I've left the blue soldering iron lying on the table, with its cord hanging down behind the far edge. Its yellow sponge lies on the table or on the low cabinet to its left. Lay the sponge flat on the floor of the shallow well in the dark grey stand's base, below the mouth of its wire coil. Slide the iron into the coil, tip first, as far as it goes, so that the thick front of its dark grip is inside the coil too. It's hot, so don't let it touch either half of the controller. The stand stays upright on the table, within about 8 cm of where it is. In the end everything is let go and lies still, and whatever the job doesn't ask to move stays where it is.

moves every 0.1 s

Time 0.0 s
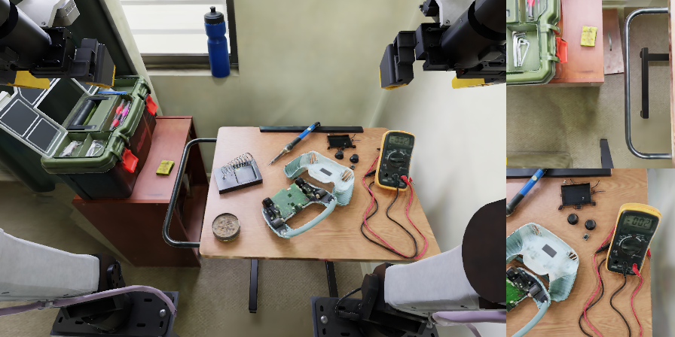C550 R570562344503588548600497499094 L432566348501588548600501497094

R494509508497504501460 L500511510497501500463
R489519517495507502460 L500523520495502500463
R485527523493510504468 L500532528493502501483
R491520519495511503485 L501526522494502501500
R491518519495513502493 L501524521495502501500
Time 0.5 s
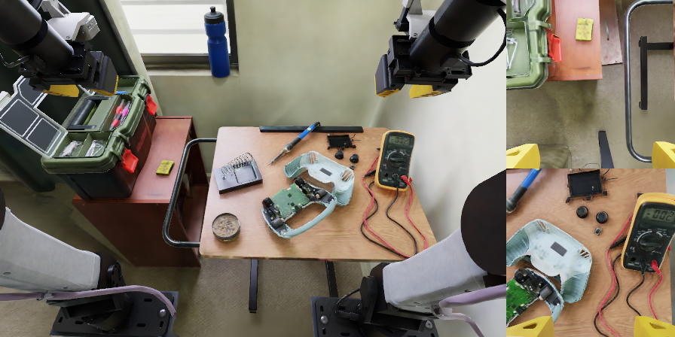C550 R566570350502592539600501494040 L432575355503591540600500495057

R489518522496514502500 L499524524496502502500
R486523527495514503500 L500531529494502502500
R490517521497512502500 L500526521494502502500
R490515521497513502500 L500526521494502502500
R488515523497513502500 L500525524495502502500
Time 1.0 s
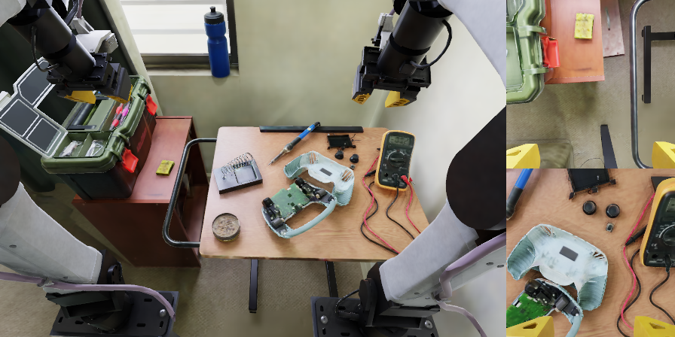C550 R561581357503596528598503481040 L432586364503595532600500493057

R485519529496514502500 L500530530494503502500
R489511525499512502500 L500522524496503502500
R489509526500512502500 L500517526498503502500
R488508529501513502500 L500514531499503502500
R484514532499513502500 L500520537498503502500
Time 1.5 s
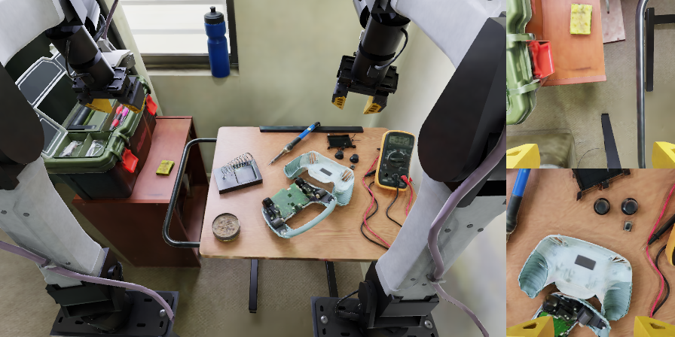C550 R556591366503598518595503468040 L432599372503598521599499490057

R487512526499511501500 L500517529499503502500
R487512526499512502500 L500517529499503502500
R486511528499513502500 L500516532499503502500
R483516530497513503500 L500522537498504502500
R485514522497511502500 L500518527498503502500
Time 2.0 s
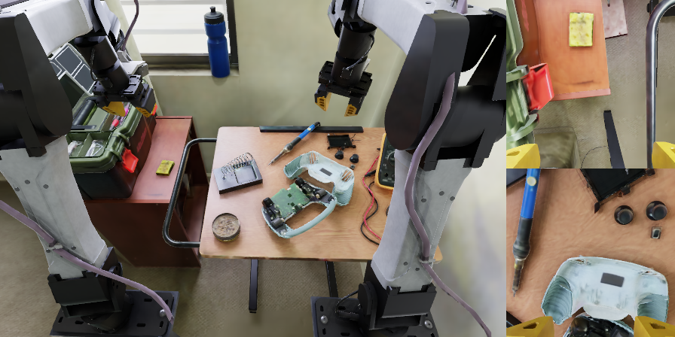C550 R551600375503599510589502455040 L432611383503599513599498487057

R484515522497511503500 L501519526498503502500
R481515526497512504500 L501519529498503502500
R478519531496513505500 L501525532497503502500
R476526530495514505500 L501532528497502502500
R476526529495514505500 L501531525
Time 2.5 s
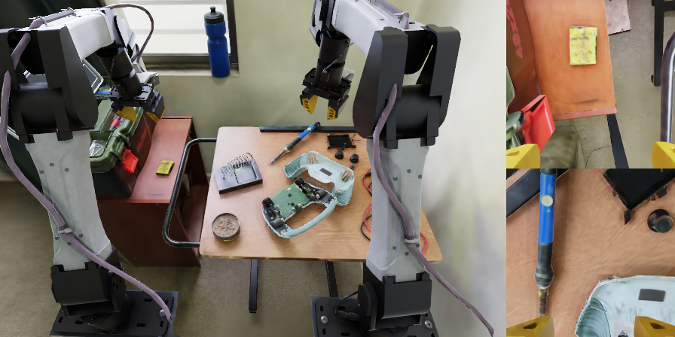C550 R546611385500600500582500443040 L432623392503600506599498485057

R478521526496513504500 L502525521
R482514521498510504500 L502516521503501502500
R486513515500507503500 L501506516503501502500
R489512510501505502500 L501500513504501502500
R490511508502504502500 L501497512504501501500
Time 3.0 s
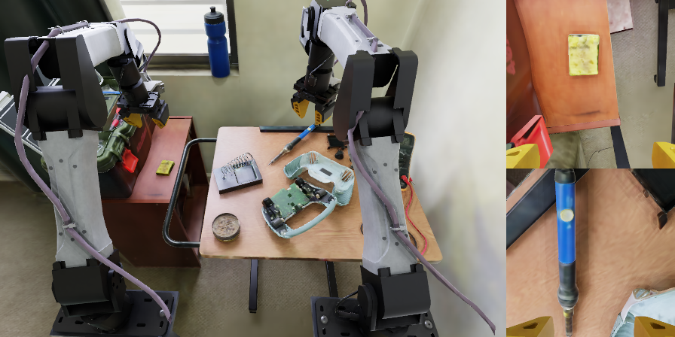C550 R542618390497600495576499435040 L432630395502600505599498485057

R491512507502503502500 L501497510504501501500
R492513504 L501496509503501501500
R492511502 L501497509503501501500
R492509504500501501500 L501497508
R492510503 L501500504
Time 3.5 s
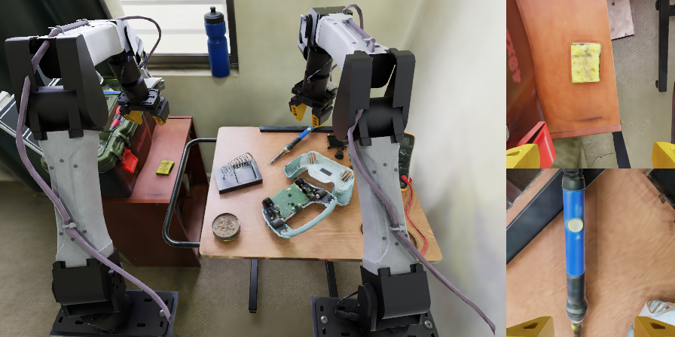C550 R541622391496600495575500434040 L432629397502600508599499484057

R492511504 L501501502
R493509504
R493508503
R494507502
R494507502
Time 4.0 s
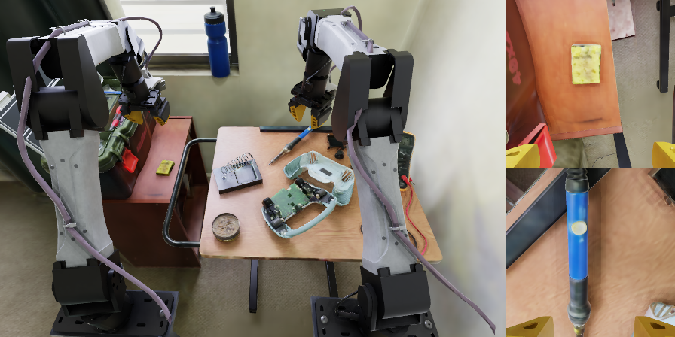C550 R541623391496600495575500434040 L432629397502600508599500484057

R494507502
R494506502
R495505501
R497503501
hold
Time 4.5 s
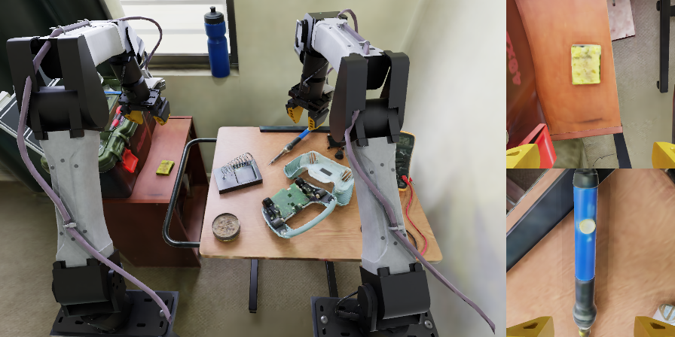C550 R539625391496600495575500433040 L433629397502600508599500484057

hold
hold
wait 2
L501515503497500501500
L501529506494501501500
L501531504493501501500
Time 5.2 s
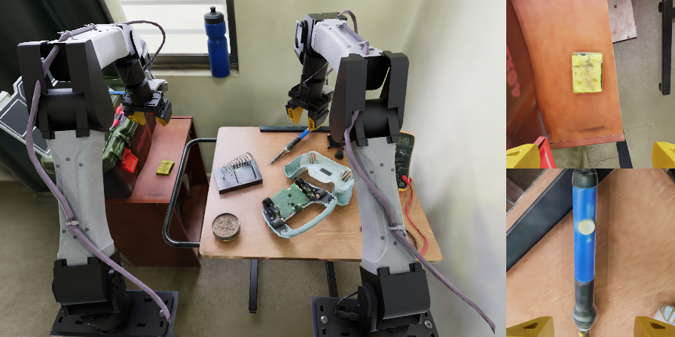C550 R539625391496600495574500433040 L433634400501600506599500483057

L501536500490501501500
L500535501491501501500
L500526501493501501500
L500530496491501502500
L499531495491501502500
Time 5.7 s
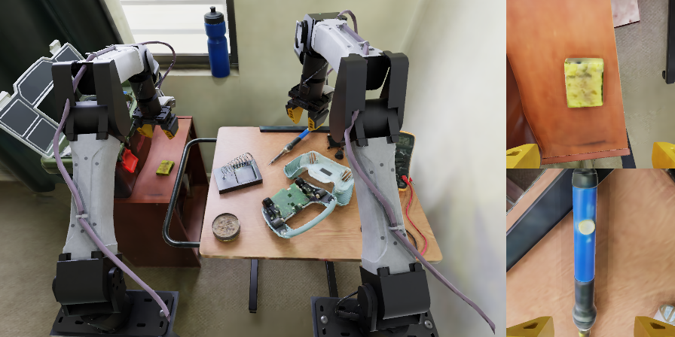C550 R539625391496600495574500433040 L433648401500600496598500482057

L499524496493501502500
L498524494493501501500
L497521495495501501500
L497520496496500501500
L498516494496500500500
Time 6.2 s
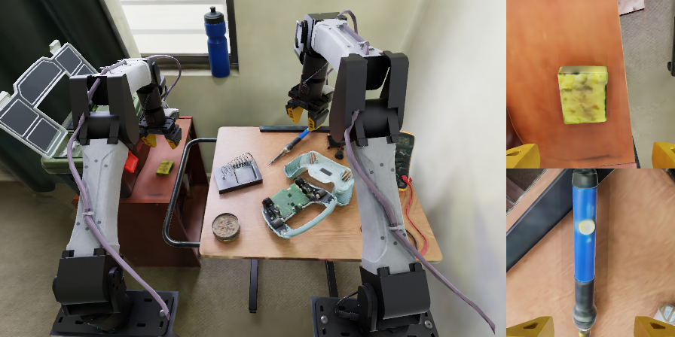C550 R539625391496600495574500433040 L433658400498599489598500480057

L498514495497500500500
L497511497
L497511498
L497512496
L497513495
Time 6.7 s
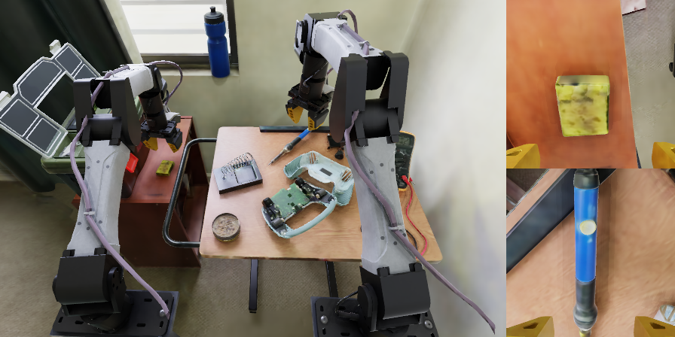C550 R539625392495600495574500433040 L433661401498599490598500480057

L496513494
L496514492497500500500
L496513491496499500500
L497511489495499500500
L496510489495499500500
